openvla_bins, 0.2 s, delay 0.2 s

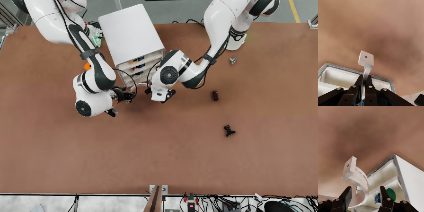R -169 -82 972, 33 -24 91, -86 -48 18, 54. L -38 -104 981, -22 4 97, -75 63 -20, 8. Camera 1049, -2 -33 -94

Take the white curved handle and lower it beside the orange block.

128 128 128 129 128 128 153 128 128 128 128 128 128 1
